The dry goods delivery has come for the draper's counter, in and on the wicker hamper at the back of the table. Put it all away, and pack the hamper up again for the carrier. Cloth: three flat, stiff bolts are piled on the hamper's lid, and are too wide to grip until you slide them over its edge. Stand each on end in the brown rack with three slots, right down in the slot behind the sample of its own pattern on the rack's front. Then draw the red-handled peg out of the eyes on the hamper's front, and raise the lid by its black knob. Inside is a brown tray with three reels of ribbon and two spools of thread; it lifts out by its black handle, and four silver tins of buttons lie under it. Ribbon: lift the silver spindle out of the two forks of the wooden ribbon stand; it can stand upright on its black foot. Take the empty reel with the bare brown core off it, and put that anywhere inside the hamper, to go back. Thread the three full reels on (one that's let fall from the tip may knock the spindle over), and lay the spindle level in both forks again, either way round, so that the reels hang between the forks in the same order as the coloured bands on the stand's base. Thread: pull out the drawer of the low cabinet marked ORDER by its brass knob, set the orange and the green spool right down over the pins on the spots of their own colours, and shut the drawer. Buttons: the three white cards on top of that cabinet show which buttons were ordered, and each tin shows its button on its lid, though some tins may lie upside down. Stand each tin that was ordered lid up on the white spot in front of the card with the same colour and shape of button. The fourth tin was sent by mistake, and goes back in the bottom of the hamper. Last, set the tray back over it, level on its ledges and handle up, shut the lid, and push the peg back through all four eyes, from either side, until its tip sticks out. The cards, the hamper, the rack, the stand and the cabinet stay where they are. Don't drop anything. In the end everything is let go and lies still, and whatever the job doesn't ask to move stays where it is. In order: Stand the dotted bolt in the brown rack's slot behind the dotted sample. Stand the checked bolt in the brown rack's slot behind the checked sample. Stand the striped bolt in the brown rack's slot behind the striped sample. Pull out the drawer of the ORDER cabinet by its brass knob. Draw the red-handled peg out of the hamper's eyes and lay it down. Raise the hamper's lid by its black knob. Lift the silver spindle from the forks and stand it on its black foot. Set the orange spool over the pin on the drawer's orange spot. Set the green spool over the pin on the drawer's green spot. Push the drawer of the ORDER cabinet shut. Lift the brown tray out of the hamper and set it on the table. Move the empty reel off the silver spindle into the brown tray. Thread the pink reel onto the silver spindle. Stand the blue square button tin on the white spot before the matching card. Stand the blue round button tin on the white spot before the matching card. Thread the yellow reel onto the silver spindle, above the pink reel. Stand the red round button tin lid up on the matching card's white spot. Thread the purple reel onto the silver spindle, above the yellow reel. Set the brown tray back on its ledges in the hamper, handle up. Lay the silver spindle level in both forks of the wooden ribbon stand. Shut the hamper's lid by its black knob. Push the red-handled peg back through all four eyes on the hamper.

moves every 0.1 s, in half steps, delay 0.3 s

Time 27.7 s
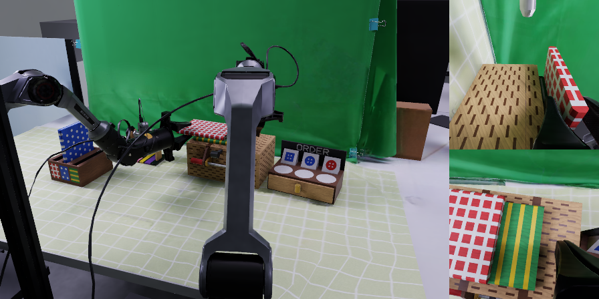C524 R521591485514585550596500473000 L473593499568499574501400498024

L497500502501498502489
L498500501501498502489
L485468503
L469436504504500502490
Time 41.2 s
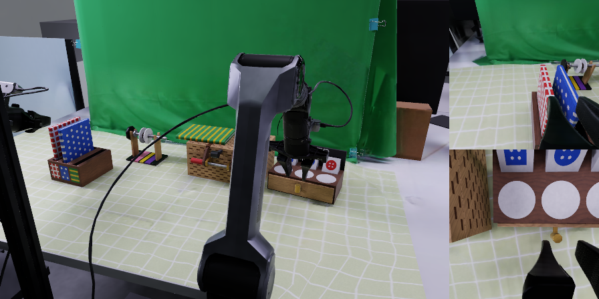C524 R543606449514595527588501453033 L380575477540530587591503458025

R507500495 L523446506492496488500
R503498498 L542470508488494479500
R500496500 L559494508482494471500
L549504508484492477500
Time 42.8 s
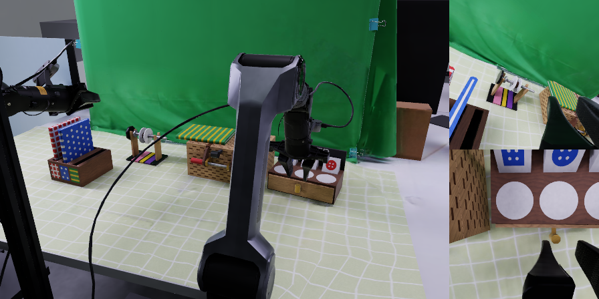C524 R544606449514595527588500453033 L416565478557524579574444463025

L556530515486496476500
L558538514485496474505
L562544513482496471505
L558540511484496472500
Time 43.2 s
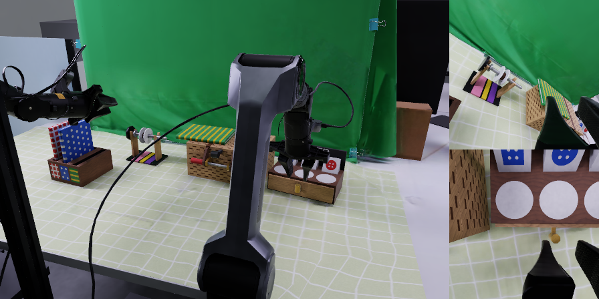C524 R544606448514595527588500453033 L425569480559522577565430471029

L561542511483498468500
L567544512483498465500
L558538511487500470500
L561540511486500469506
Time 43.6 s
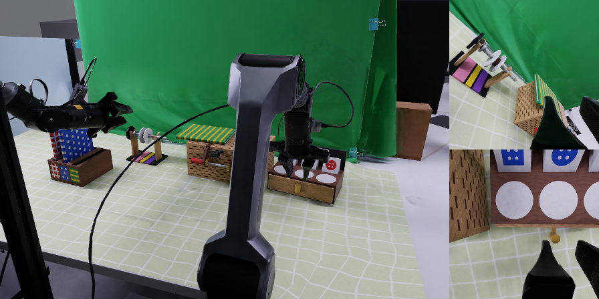C524 R544606449514595527588500453033 L434576482560520577555419479034

L568542514485502467506
L561536511485502471500
L560538510485502471500
L560536510486502473500
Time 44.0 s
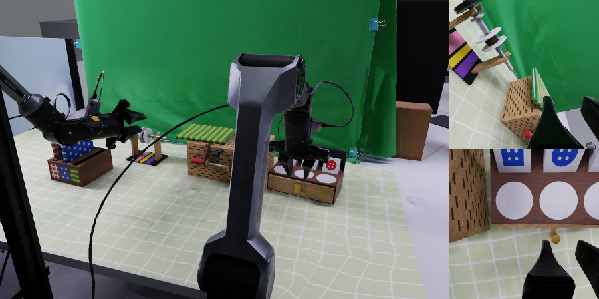C524 R544606449514595527588500453033 L443582484562516577540409486037

L557536509488502472500
L542526505491502480500
L534524503491502484500
L531522506493500486500
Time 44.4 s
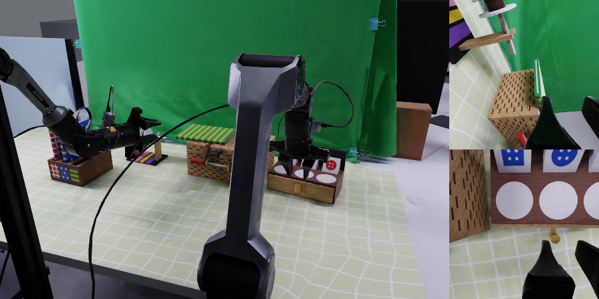C524 R544606449514595527588500453033 L453588486564511576525403494039

L529524504494500487500
L527522504493502490500
L523520501494502492500
L523518501494502492500
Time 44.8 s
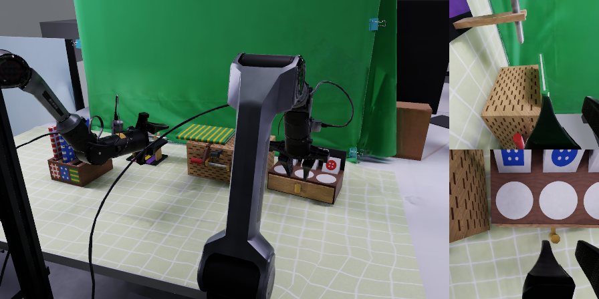C524 R544606449514595527588500453033 L457592488565508576515401498039

L523518501494502492500
L522518500494502492500
L519516499495502493500
L515512497
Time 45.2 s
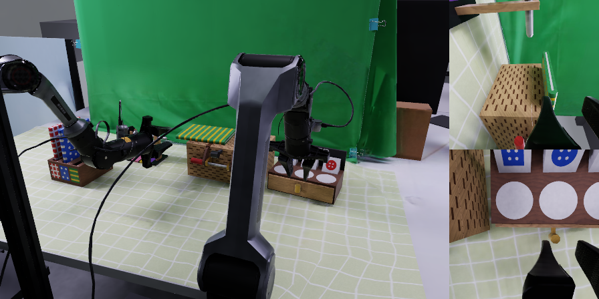C524 R544606449514595527588500453033 L460594489565507576510400501039

L512508497
L509508496
L508508497
L508508497
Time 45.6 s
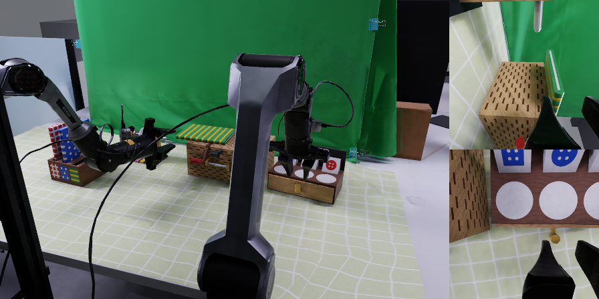C524 R544606449514595527588500453033 L462595489565506576506400502039

L507508495
L507508495
L505506497
L503502498
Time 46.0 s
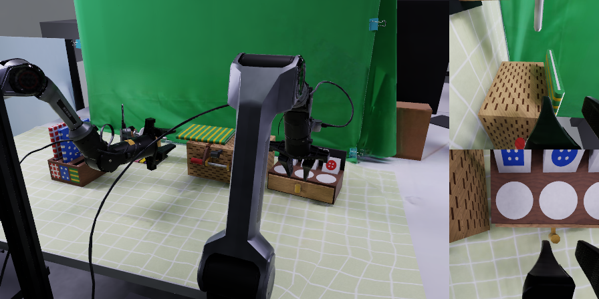C524 R544606449514595527588500453033 L462596489565506576506400502039

hold
hold
hold
hold
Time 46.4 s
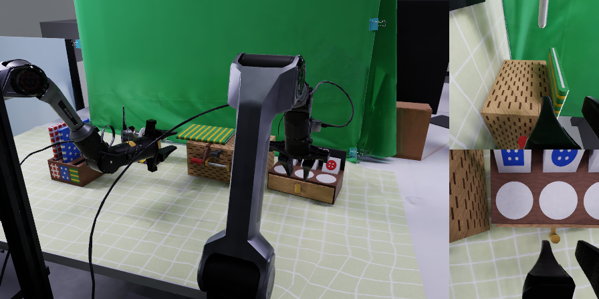C524 R544606449514595527588500453033 L463597489565506575506400503039

R503516501 L519500516502498499493
R505532504499500498500 L534500532505494497493
R506546505499500498495 L547500543507492495494
R505560507497500499495 L548506545508490497500
R503566505 L530510530503494501500
R503566505 L513512515
R501548502 L502512506
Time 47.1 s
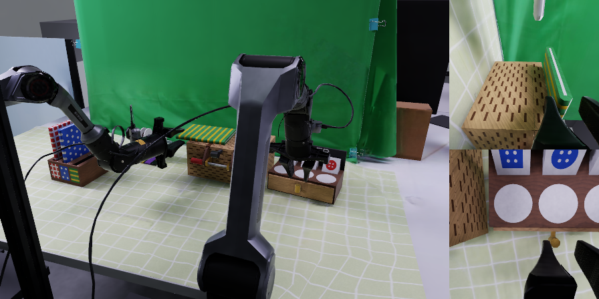C524 R545608450515595527588500453031 L469595494564500577502400499032

R500534500 L499510503
R499522498 L499510503498498504469
R499518496 L498508501498498504469
R499518496 L498506501499500503483
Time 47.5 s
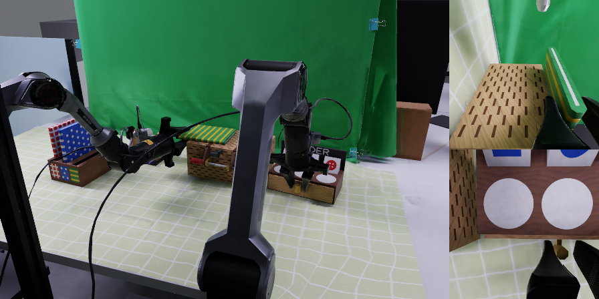C524 R545615450515595527588499453029 L472595496562499578501400498031

R499518496 L498502501501500502489
R498516497 L500502500501500502489
R499510498 L498502501501500502489
R499504498500500500479
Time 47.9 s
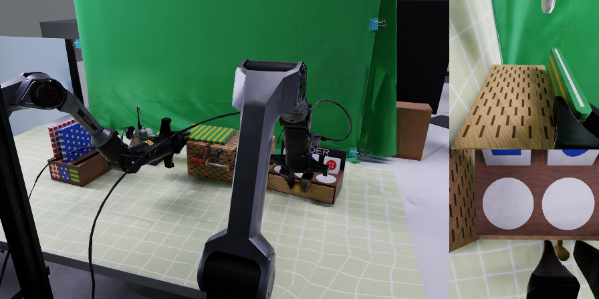C524 R545616450515595527588499453029 L472596497562500579502400499012

R500500500500500500479
R500500500500500500490
R500500500500500500495
R500500500500500500495
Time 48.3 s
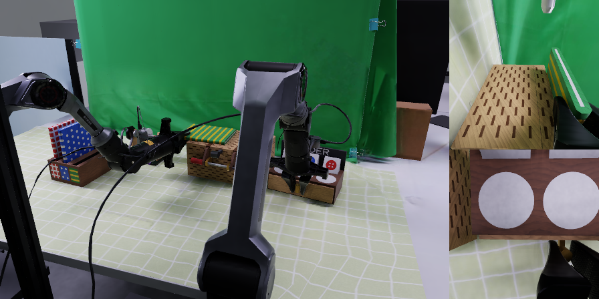C524 R545618450515595526588499453016 L472596497562500579502400499012

R500500500500500500495
hold
hold
L488474501
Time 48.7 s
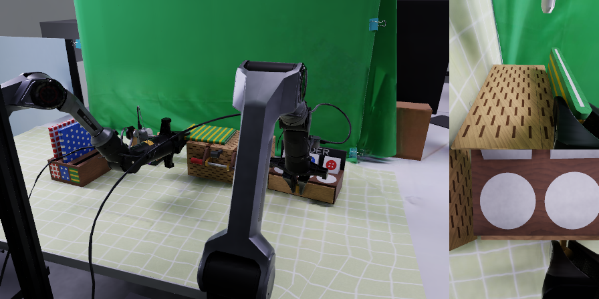C524 R545618450515595526588499453013 L472596497562500579502400499012

L477446501
L476438500503500501490
R490498490 L462426494507500507490
R479496480502498499490 L452414490512500514490
R481496479 L460418488512502511490
R479496476502498499504 L457420486514502517490
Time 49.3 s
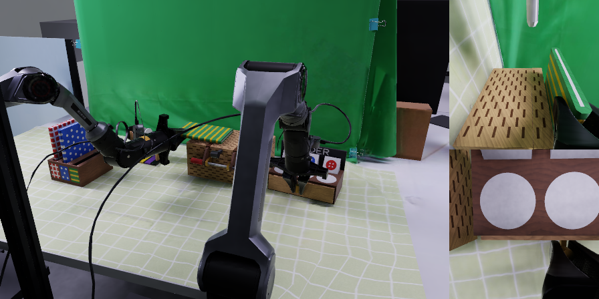C524 R545618450515595526588499453013 L469594497562504579508400499012

R477496470 L450426483517502525490
R473496465501498502490 L440428480520500532490
R472496463 L438424480521500534490
R476498468500498500504 L434424482521498534490
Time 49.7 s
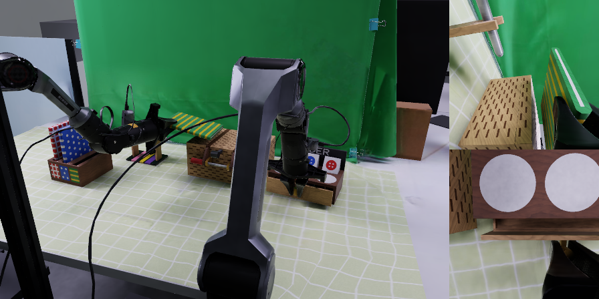C524 R543618446515595526588499452013 L461586495561508578522403493012

R477498470 L432426486520496532490
R479498473500498500490 L429428488520496532490
R481496476 L427432489520494532490
R485496486500498500504 L426436488518496534490
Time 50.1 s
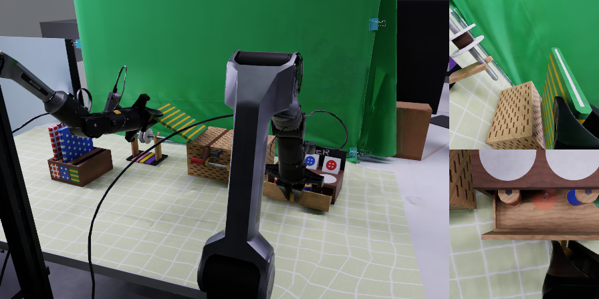C524 R540618440515595526588499453013 L451578492560516578545413483012

R488496494 L425440486518496534490
R492496498500498500490 L422448481518498534490
R492496498 L421454477518498534490
R495498496500498500504 L420460475518500534490
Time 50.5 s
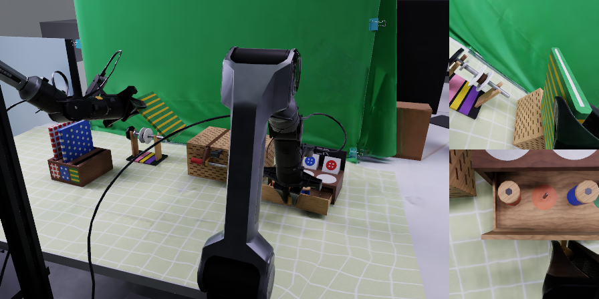C524 R538617437515595526588499452013 L440571490556522580565429474012

R498500497 L420466472518500534490
R498500497500500500490 L418474472518500534490
L419478471519500535490
R499500498500500500504 L416480473519498535490
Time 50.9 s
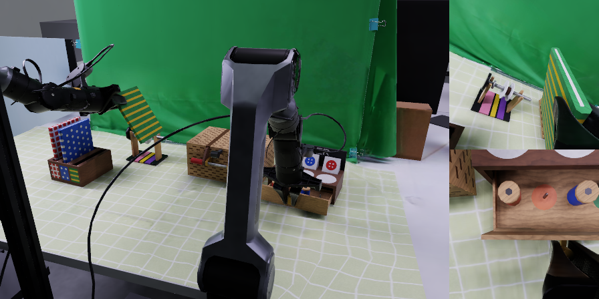C524 R538617436515595526588499452013 L428568487551527581580451466012

L417480475520500537490
R499500498500500500490 L419480478520498532490
L426482481519498528490
R499500498500500500504 L443480484518500522490
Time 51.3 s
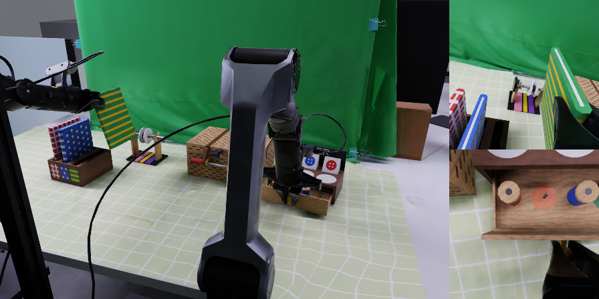C524 R538618436515595527588499452013 L414567482546532583589476460012

L462490487513500513490
R500500500500500500490 L478498493509500503490
L487504495507498495490
R500500500500500500504 L492496498509498492490
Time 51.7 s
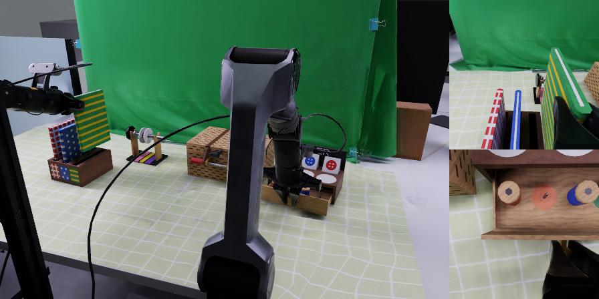C524 R538618436515595527588499452013 L403568479540534585591498458012

L494490502509496489490
R500500500500500500490 L495488503509496489490
L495492503508496490490
R500500500500500500504 L495494503506498491490
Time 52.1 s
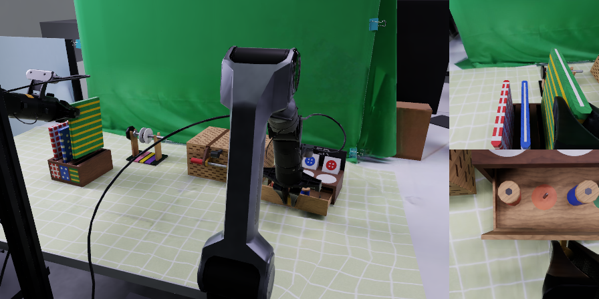C524 R538618436515595527588499452013 L400572478539536585590504457012

L496492505506498491490
R500500500500500500490 L498488504505498489490
L501482504506498488490
R500500500500500500504 L502480503505496487490
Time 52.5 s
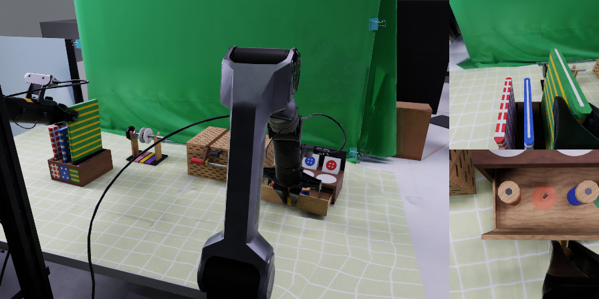C524 R538618436515595527588499452013 L399574478538535585590505457012

L502480503506496488490
R500500500500500500490 L502480503505496489490
L502480503504498488490
R500500500500500500504 L504482502503498491490
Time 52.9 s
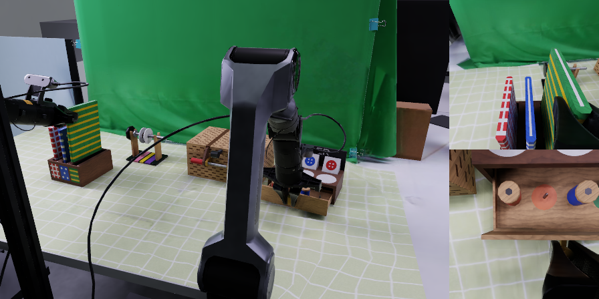C524 R538618436515595527588499452013 L399575478538535586590506457012

L502486503503498491490
R500500500500500500490 L501488502
L501492502
R500500500500500500504 L500496500
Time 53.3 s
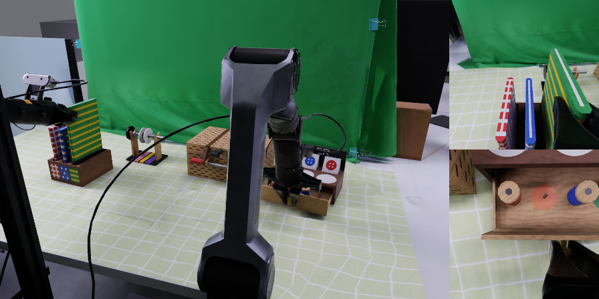C524 R538618436515595527588499452013 L399574478538533586591503459012

hold
R500500500500500500490
L501510497
R500500500500500500504 L501520494
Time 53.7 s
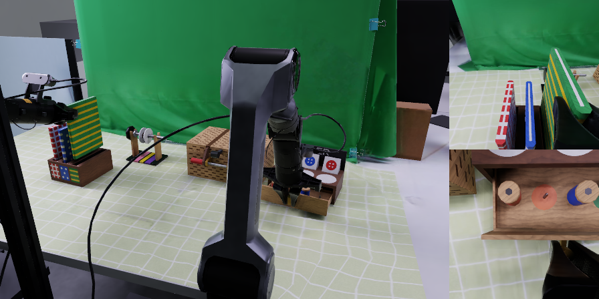C524 R538618436515595527588499452013 L399573478538531587591502459012

L501522494498500501490
R500500500500500500490 L502520496
L501516497
R500500500500500500504 L499514498
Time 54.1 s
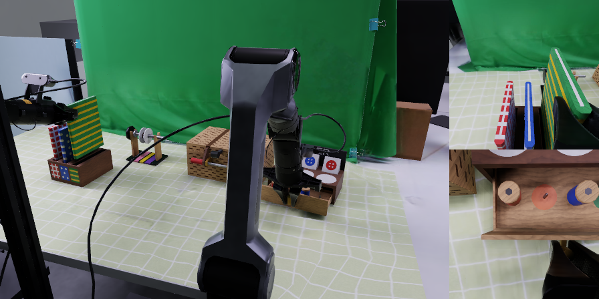C524 R538618436515595527588499452013 L399573478539530587591502459012

L499514498
R500500500500500500490 L497514499
L496512501
R500500500500500500504 L497512502
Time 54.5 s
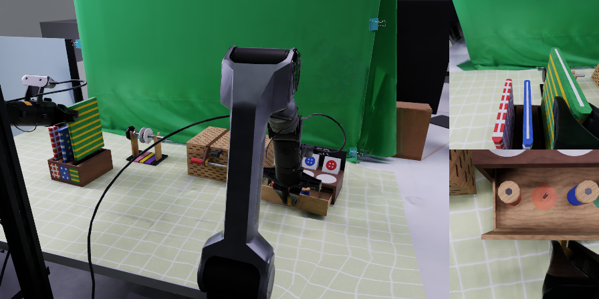C524 R538618436515595527588499452013 L399574478539530587591501459012

L498512501
R500500500500500500490 L498514501
L498514501
R500500500500500500504 L498514501
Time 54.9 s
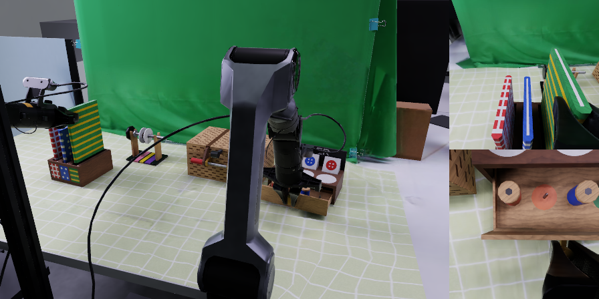C524 R538618436515595527588499452013 L399576478539531587591502459012

L498516501
R500500500500500500490 L498516501
L498510501
R500500500500500500504 L498504501
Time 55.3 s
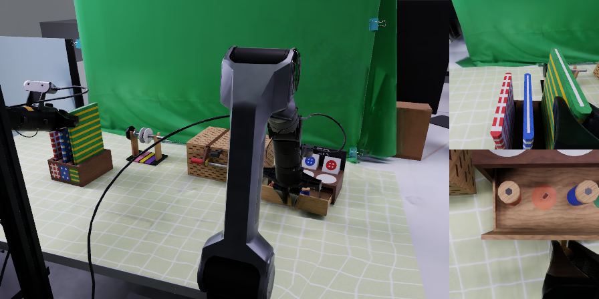C524 R538618436515595527588499452013 L399578478538531587591502459012

hold
R500500500500500500490
hold
R500500500500500500504 L496524501
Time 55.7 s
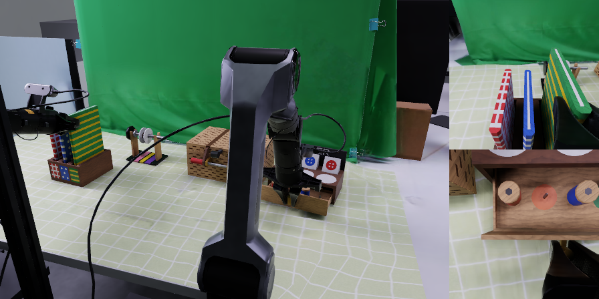C524 R538618436515595527588499452013 L399579478538532587591502459012

L494546502500498500490
R500500500500500500490 L496560501
L497562502
R500500500500500500504 L497538502
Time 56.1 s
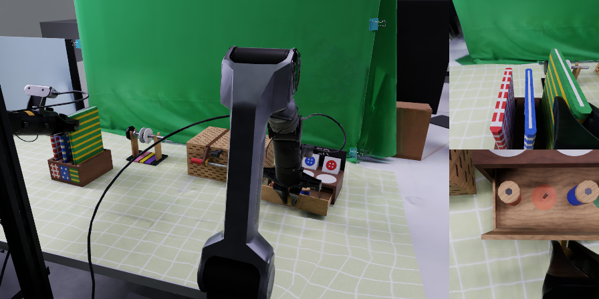C524 R538618436515595527588499452013 L399581478538532587591502459012

L498516501
R500500500500500500490 L500500500502500499515
L500500500500498500515
R500500500500500500504 L500500500500498500512
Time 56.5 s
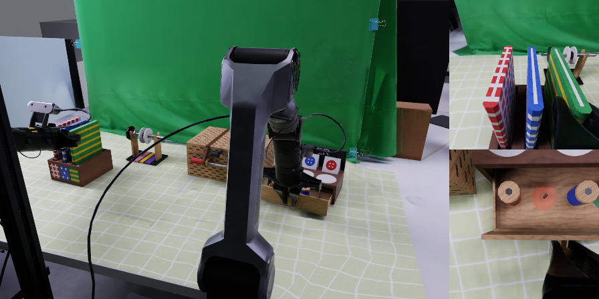C524 R538618436515595527588499452013 L398590478538532587591502460012

L499504498
R500500500500500500490 L499504498
L499504498
R500500500500500500504 L494482480
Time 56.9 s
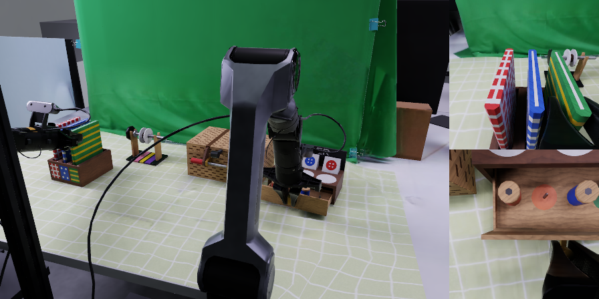C524 R538618436515595527588499452013 L398590478538530588592501460025

L488460462497502502500
R500500500500500500490 L482442449
L480440443
R500500500500500500504 L507456457494512512500
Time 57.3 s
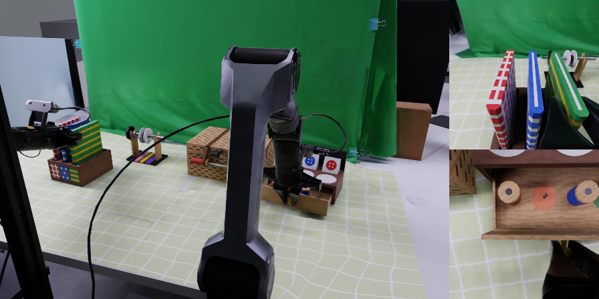C524 R538617436515595527588499452013 L398587477537530588592502460025

L536468471494520519500
R500500500500500500490 L560484488493530529500
L571494495495534535500
R500500500500500500504 L575500500495534535500
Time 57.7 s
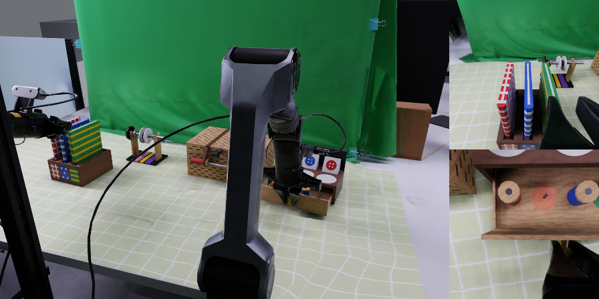C524 R538617436515595527588499452013 L397578470539532586590504457025

L579506502496536539500
R500500500500500500490 L579508502497536538500
L579510502497536538500
R500500500500500500504 L579504502499536537500
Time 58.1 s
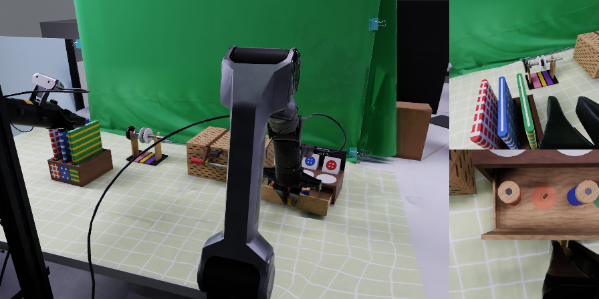C524 R538617436515595527588499452013 L408575469549540578579517442025

L578504500500536539500
R500500500500500500490 L576506501502536538500
L576506501503534539500
R500500500500500500504 L578506500504534538505
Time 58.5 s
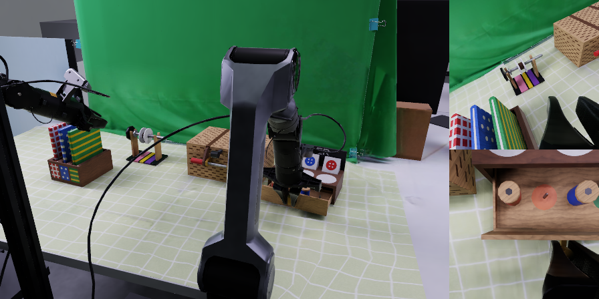C524 R538617436515595527588499452013 L422576470554551567562529427025

L578506500504534538505
R500500500500500500490 L577506503506534537500
L577504503509534538500
R500500500500500500504 L579504502510534536500
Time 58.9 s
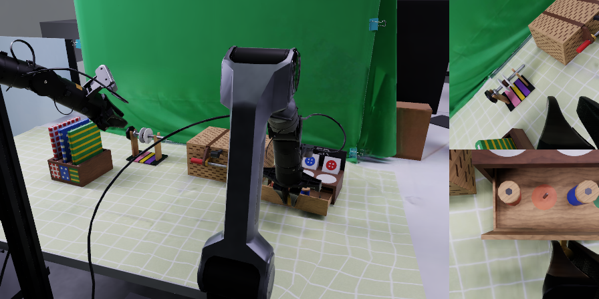C524 R538617436515595527588499452013 L435575470556561557539541418028

L579504502510534536500
R500500500500500500490 L580502503510534536500
L580502503513534537500
R500500500500500500504 L552504501509524528500
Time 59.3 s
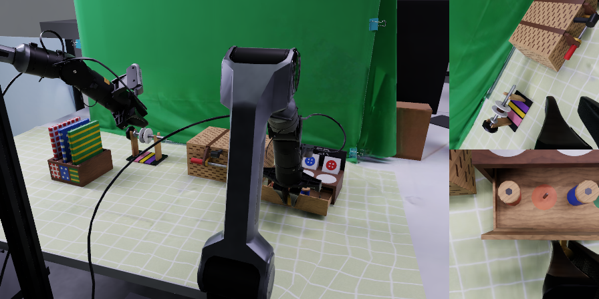C524 R538617436515595527588499452013 L450575471554568549514550414029

L550512502510522525500
R500500500500500500490 L557520505511524526500
L549518505510520522500
R500500500500500500504 L538540503509516520500
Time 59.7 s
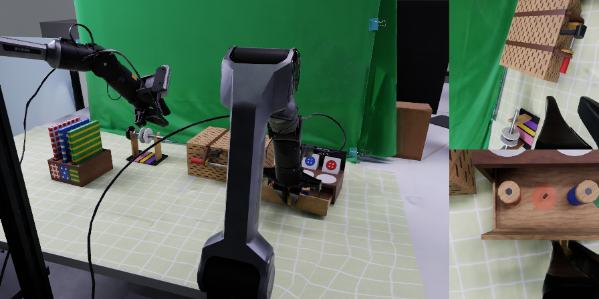C524 R538617436515595527588499452013 L463575471551574544491555417029

L529560504507514517500
R500500500500500500490 L531570506507512514500
L523550506507510510500
R500500500500500500504 L517540508506506505500
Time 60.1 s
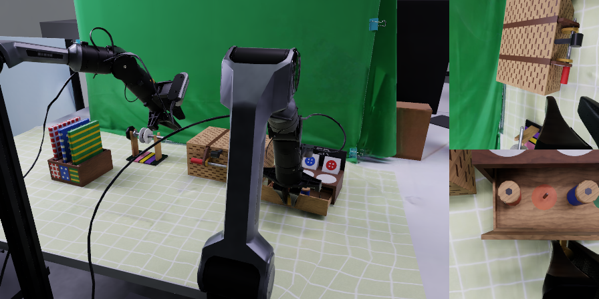C524 R538617436515595527588499452013 L471580471549577541476557422029

L510534508505504504500
R500500500500500500490 L507536507503504505500
L505538504
R500500500500500500504 L502534503
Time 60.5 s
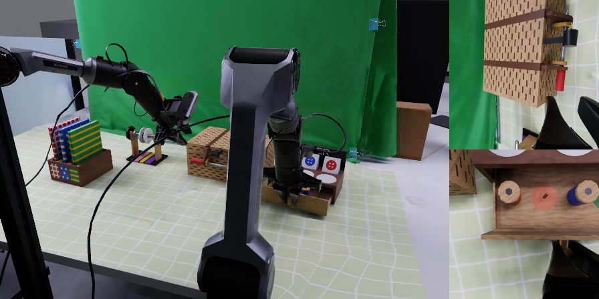C524 R538617436515595527588499452013 L474589471546579540469557424029

L501528502
R500500500500500500490 L501524502502502503500
L501524502
R500500500500500500504 L501524502
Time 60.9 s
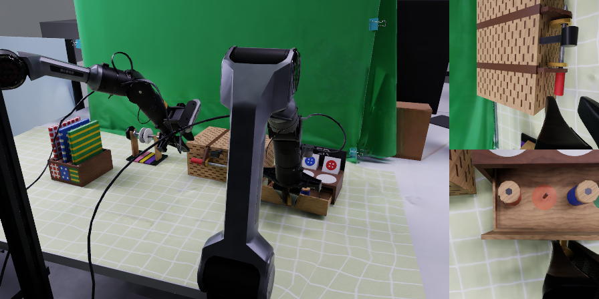C524 R538617436515595527588499452013 L475594472546579540467557425029

L501524502501500504500
R500500500500500500490 L499518503
L498512501
R500500500500500500504 L498504501
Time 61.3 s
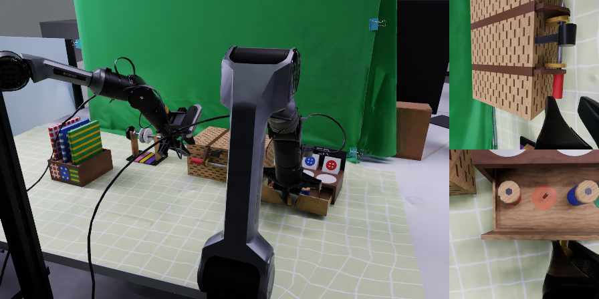C524 R538617436515595527588499452013 L476598472545580540466557425029

hold
R500500500500500500490
hold
R500500500500500500504 L503512515
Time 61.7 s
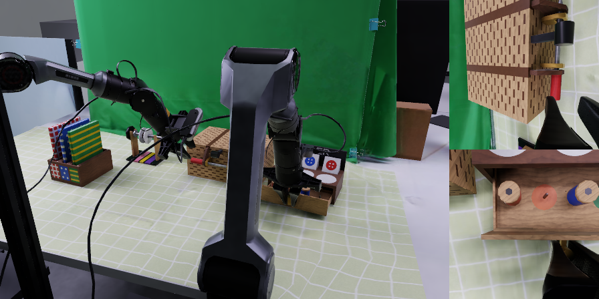C524 R538617436515595527588499452013 L476599472545580540465556425029

L507522524500498500500
R500500500500500500490 L513530530500496500495
L515532529502498499495
R500500500500500500504 L516532530
